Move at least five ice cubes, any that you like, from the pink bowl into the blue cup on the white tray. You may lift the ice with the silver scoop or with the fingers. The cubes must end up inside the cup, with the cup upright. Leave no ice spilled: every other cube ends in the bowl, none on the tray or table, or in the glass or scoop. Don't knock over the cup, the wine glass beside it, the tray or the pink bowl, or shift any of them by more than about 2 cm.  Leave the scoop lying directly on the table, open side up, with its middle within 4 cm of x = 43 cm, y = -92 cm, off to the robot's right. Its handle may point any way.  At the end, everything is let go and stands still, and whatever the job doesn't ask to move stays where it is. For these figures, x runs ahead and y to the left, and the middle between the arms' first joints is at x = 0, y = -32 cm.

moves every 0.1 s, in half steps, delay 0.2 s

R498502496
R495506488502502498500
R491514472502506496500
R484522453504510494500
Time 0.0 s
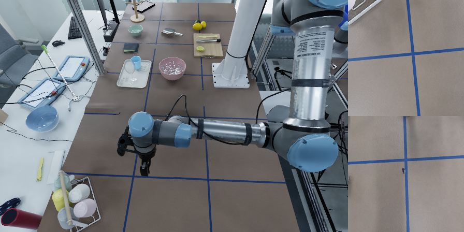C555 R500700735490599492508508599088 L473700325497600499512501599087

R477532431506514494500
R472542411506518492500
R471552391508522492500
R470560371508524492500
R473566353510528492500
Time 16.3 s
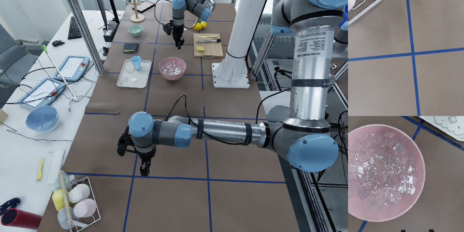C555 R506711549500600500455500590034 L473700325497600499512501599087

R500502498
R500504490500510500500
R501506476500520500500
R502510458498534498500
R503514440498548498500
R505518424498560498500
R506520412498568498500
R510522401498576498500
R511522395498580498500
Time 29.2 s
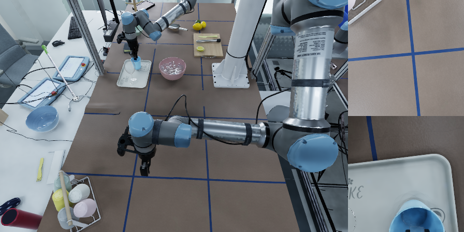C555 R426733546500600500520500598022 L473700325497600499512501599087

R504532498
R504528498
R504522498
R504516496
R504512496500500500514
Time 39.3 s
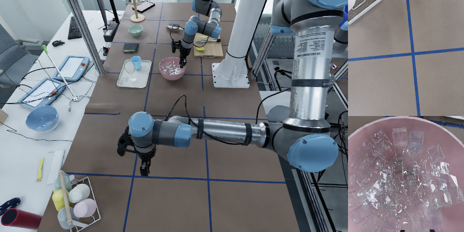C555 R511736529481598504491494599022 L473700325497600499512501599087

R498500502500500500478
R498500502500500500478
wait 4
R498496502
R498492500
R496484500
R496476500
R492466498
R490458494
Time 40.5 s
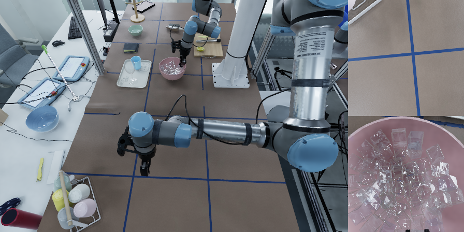C555 R511735529481598504491494599022 L473700325497600499512501599087

R488454493
R486450491
R484450491
R486456493
R488454493500500496490
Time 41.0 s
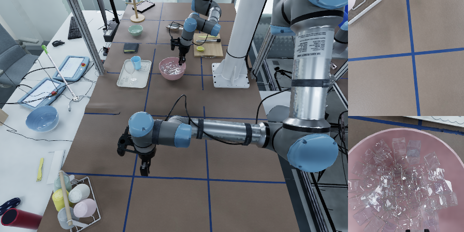C555 R509730529481598504491494599022 L473700325497600499512501599087

R490454492498500490490
R490452492497500484490
R492448492497500482490
R492448492495498480490
R494458494497498484490
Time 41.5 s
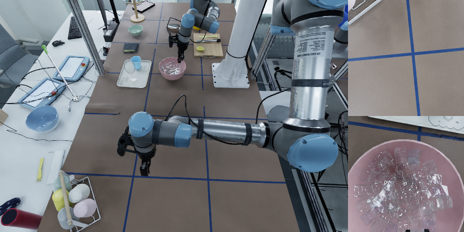C555 R507723528486599503491496599022 L473700325497600499512501599087

R496456494497498484490
R498456496497500486490
R498452498497500486490
R500450498497500486490
R500446498497500486490
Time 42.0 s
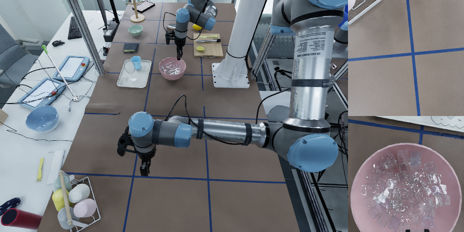C555 R507717528494600502490498599021 L473700325497600499512501599087

R500458496498500490490
R500470496498500494490
R500480496
R500488498
R500490498
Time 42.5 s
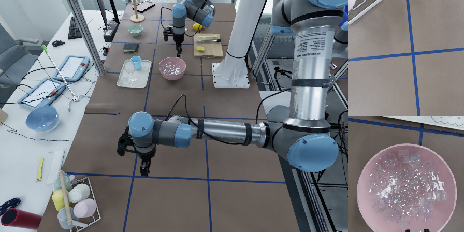C555 R506712528500600500490500599021 L473700325497600499512501599087

R500492498
R500494498
R500496498
hold
hold
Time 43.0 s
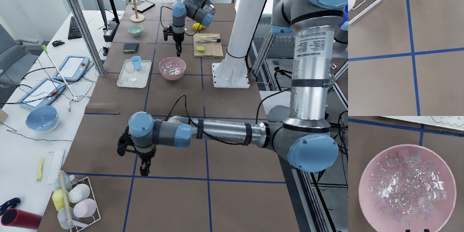C555 R506710527500600500490500599021 L473700325497600499512501599087

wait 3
R492504498
R470512495
R434524491
R389538489502502500490
R343548491502504500490
R304556499502506500490
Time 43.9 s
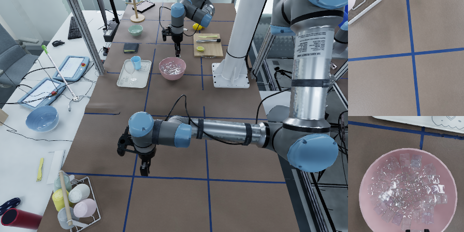C555 R502712527500600500490500599021 L473700325497600499512501599087

R272556510502508500490
R249554527502508500490
R303538529500506500490
R298532543500506498490
R296524559500506498490
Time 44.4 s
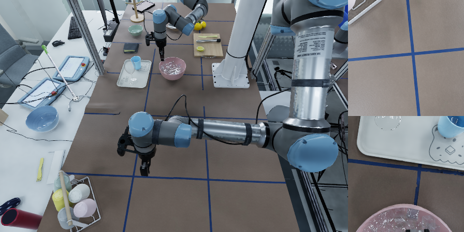C555 R470720527500600501493499600021 L473700325497600499512501599087

R287518576498508500490
R288510588498508500490
R308502591498508500490
R340498585498506500490
R383496567
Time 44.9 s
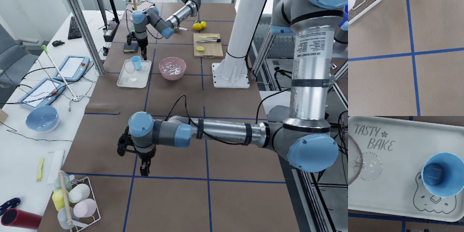C555 R440724537500600501497499600021 L473700325497600499512501599087

R424496545
R457496528
R477498515
R488498507
R494498502
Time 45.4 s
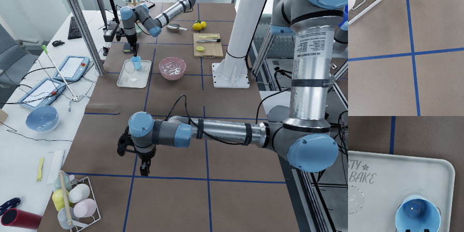C555 R426723545500600500499500600021 L473700325497600499512501599087

hold
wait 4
R502510500
R504518500
R504526500
R506534500
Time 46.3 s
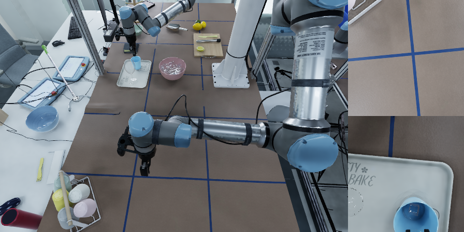C555 R425723545500600500499500600021 L473700325497600499512501599087

R508538498
R508540498
R508538498
R506538498
R506538498
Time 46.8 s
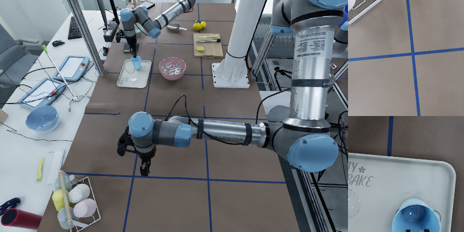C555 R425728546500600500499500600021 L473700325497600499512501599087

R504540498
R504542498
R504542496
R504540496
R504536496
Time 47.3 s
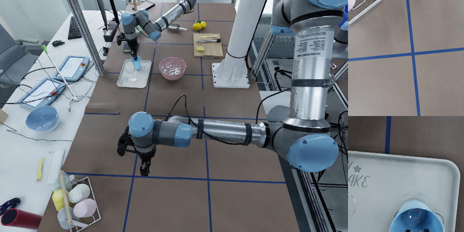C555 R425733546500600500499500600021 L473700325497600499512501599087

R504532498
R504528498
R506522498
R506516498
R506510496500500500514
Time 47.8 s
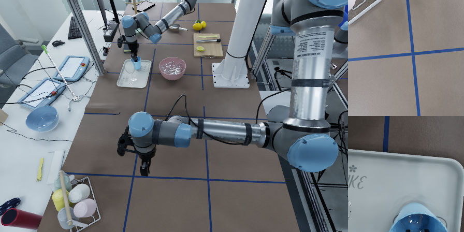C555 R425737546500600500499500600021 L473700325497600499512501599087

R504508496500500500506
R504506496500500500506
R504504498500500500506
R504502498
hold
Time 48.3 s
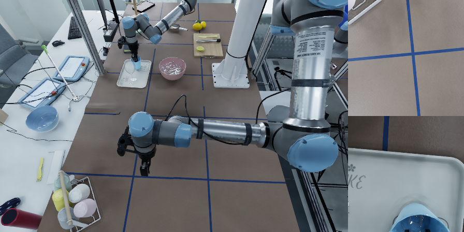C555 R426739545500600500499500600028 L473700325497600499512501599087

hold
hold
R500502504
R500502504
R498502504
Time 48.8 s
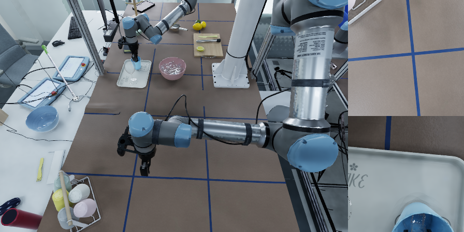C555 R426739545500600500499500600027 L473700325497600499512501599087

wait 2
R498494502
R498488500
R498474500
R498462500
R498456500
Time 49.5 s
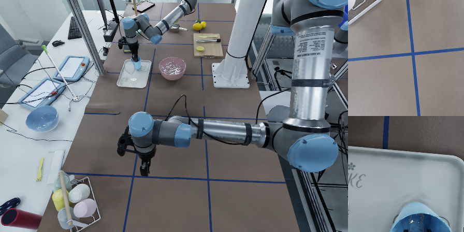C555 R426738545500600500499500600027 L473700325497600499512501599087

R498462500
R498460500
R498458500
R498454500
R498450500
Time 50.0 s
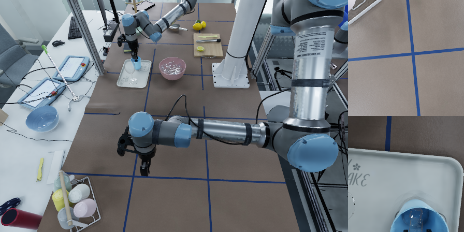C555 R426733545500600500499500600027 L473700325497600499512501599087

R498458500
R498458502500500500505
R498456502500500500505
R498452502500500500505
R498450500500500500505
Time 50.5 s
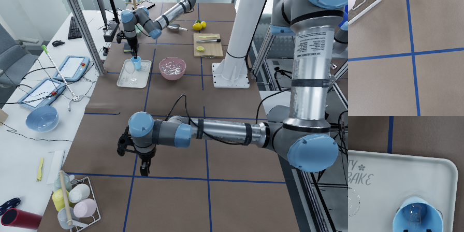C555 R426727545500600500499500600027 L473700325497600499512501599087

R498458500
R498468500
R498480500
R498488500
R498492500
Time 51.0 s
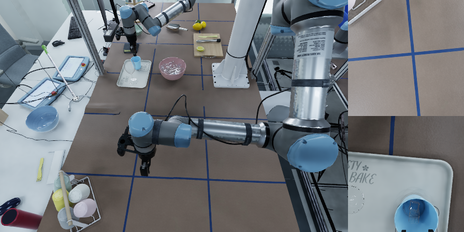C555 R426721545501600500499500600032 L473700325497600499512501599087

R498494502
R498496500
hold
hold
hold
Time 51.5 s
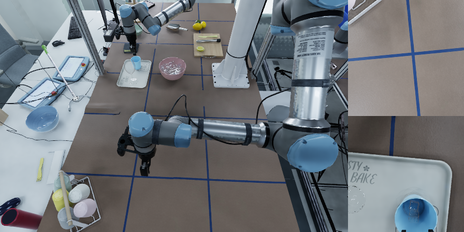C555 R426720545500600500499500600032 L473700325497600499512501599087

hold
R516504491500500498500
R565514467502502490500
R635526436503504480500
R720538404509506468500
R694532415507504470500
R748530407510506463500
R689520431509504472500
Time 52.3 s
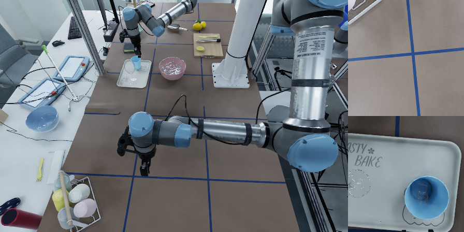C555 R443723537509600502500498600032 L473700325497600499512501599087

R739516427510504465500
R777506429514504461500
R730502446513504469500
R746494453515504467500
R729488464515504471500
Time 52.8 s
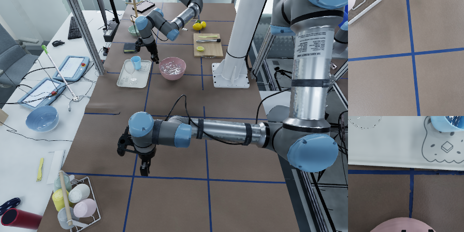C555 R477725526527596507502492600032 L473700325497600499512501599087

R695488473513504475500
R641490484509502482500
R588494490505502488500
R548496496504500494500
R526500497
